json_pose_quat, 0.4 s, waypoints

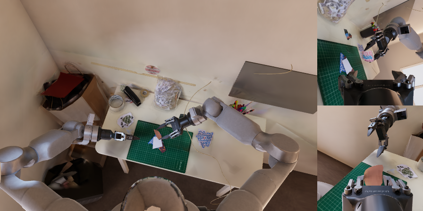R 428 -34 107, -19 84 -52, 97 25 6, 48. L 403 68 134, -7 -97 -22, -38 -18 91, 88. Camera -31 -2 1362, 44 -3 -90, -4 -100 1
{"right": {"position": [0.428, -0.034, 0.107], "rotation": [0.373, -0.520, -0.699, -0.320], "gripper": 0.048}, "left": {"position": [0.403, 0.068, 0.134], "rotation": [0.615, 0.763, -0.174, 0.096], "gripper": 0.088}}

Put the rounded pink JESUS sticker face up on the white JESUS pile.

{"right": {"position": [0.423, -0.039, 0.124], "rotation": [0.443, -0.517, -0.600, -0.419], "gripper": 0.034}, "left": {"position": [0.408, 0.032, 0.128], "rotation": [0.681, 0.721, -0.101, 0.080], "gripper": 0.089}}
